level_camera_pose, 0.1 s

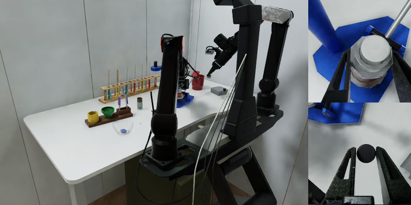R 306 346 1237, -51 82 26, 45 0 89, 23. L 130 403 1181, 8 50 86, 100 0 -10, 42. Camera 501, 0 39 92, 100 0 0
R576586559449582526545500589023 L533601545508550586600500490042

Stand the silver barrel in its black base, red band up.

R576586559449582526545500589016 L532599545508550586600500490030
